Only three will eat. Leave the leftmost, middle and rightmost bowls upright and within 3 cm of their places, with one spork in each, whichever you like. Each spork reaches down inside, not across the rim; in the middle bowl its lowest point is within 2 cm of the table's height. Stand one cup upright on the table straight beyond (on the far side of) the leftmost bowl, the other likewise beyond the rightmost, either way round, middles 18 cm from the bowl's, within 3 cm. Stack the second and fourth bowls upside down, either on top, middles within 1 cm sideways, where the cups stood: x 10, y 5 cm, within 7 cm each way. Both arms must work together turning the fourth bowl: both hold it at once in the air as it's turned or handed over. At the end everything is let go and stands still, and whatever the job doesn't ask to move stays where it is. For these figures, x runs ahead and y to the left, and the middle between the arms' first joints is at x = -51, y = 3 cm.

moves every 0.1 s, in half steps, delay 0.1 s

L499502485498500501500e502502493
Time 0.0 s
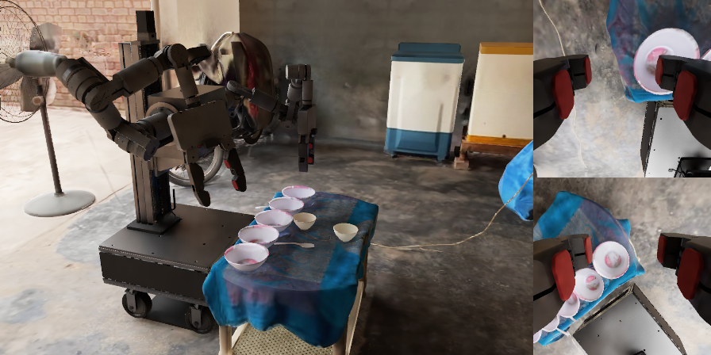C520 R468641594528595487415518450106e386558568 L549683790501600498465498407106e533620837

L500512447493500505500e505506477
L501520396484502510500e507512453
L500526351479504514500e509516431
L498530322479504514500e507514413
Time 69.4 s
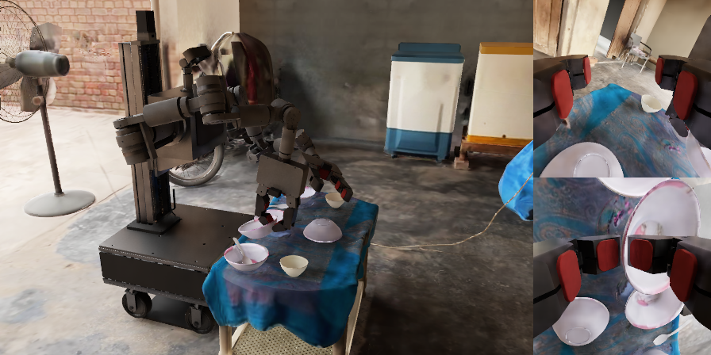C520 R507699647485599508414483549002e460581613 L566668667514508401407466485106e502671824

R505498496497502499498e501498502
R524494483489506493498e499492509
R547484466480512486498e498484518
R574470452472516476498e496474525
R596452449467520467498e494470532
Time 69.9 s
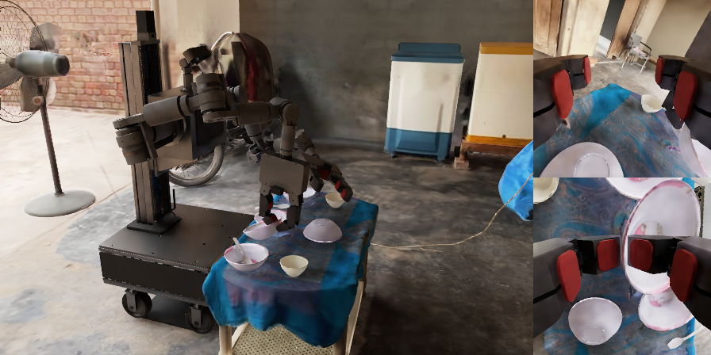C520 R514696643492600500417494555002e460579615 L566668667514508401407466485106e502671824

R612432452466522459498e492468537
R622414456469522454498e491466539
R625400470472520451498e488466543
R620390485477518449498e488470543
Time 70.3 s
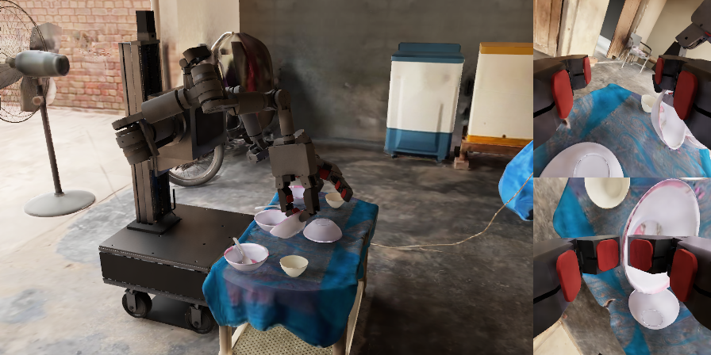C520 R537682633520595476431531565002e458572622 L566668667514508401407466485106e502671824

R606388499483512451498e487472534
R587396507487508458498e488478532
R563418511491506469498e490484527
R538450510495504480498e495492517
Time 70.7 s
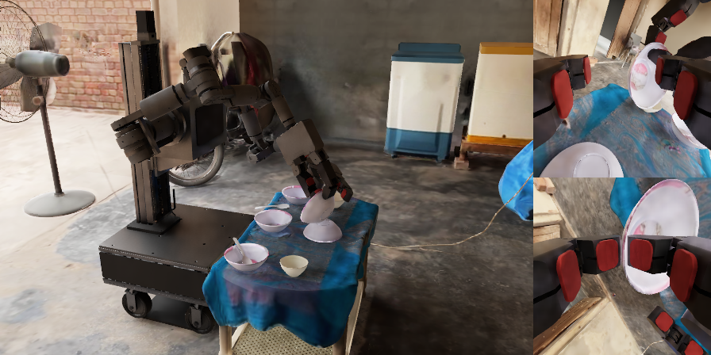C520 R557661633545581463451558566002e456567629 L566668667514508401407466485106e502671824

R515480505499502492498e498496505
R503494501
hold
hold
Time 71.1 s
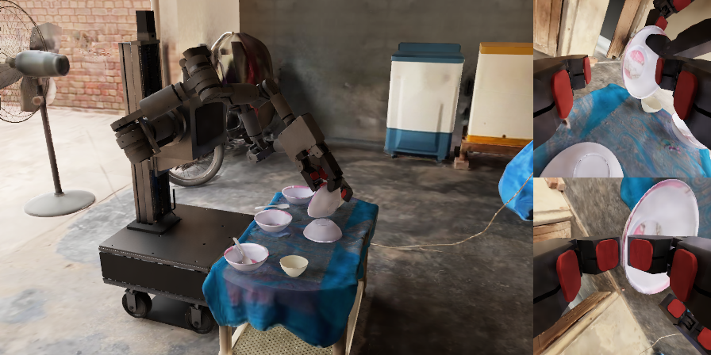C520 R561656634550577461456561565002e455566631 L566668667514508401407466485106e502671824

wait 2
L499504492503500501479
L498508484505500502479
L496512478505498502496
L499508479503498503481
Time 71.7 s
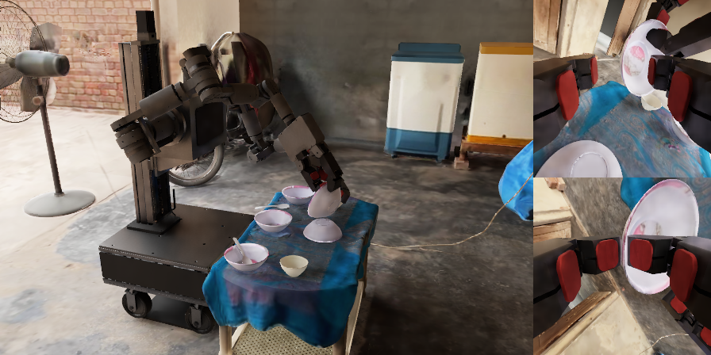C520 R561656634550577461456561565002e455566631 L565670665513511401408465484078e503670823

L500508483
L500504483501500502506
L500504483503500501489
L500502483502500499517
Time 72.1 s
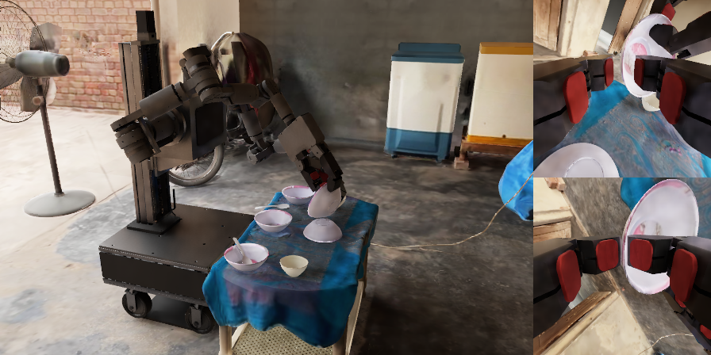C520 R561656634550577461456561565002e455566631 L565671661514512402408464483054e503670820

L502502487
L502502487
L502502489501500502509
L502502489501500502492
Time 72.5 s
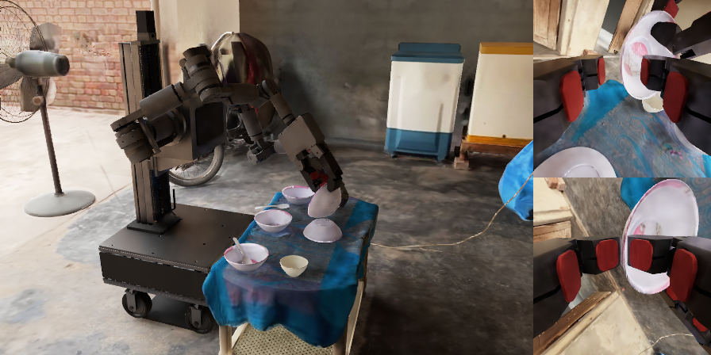C520 R561656634550577461456561565002e455566631 L565672658514513402408464482051e504669818

L501500491500500500518
L501500491
L502500493
L502502493500500500513
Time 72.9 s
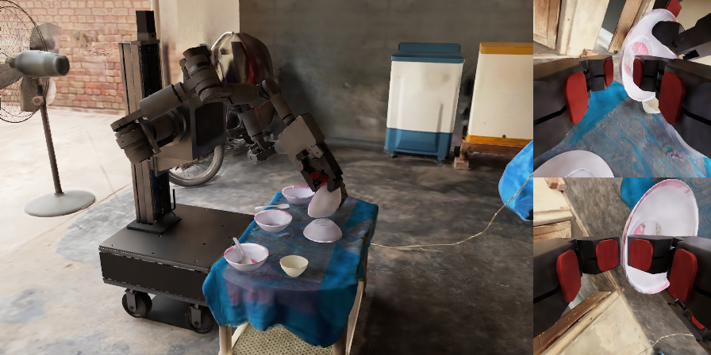C520 R561656634550577461456561565002e455566631 L565672656514513402409463482051e504669816

L502502493500500500491
L500500494500500500511
L501500496
L501500496
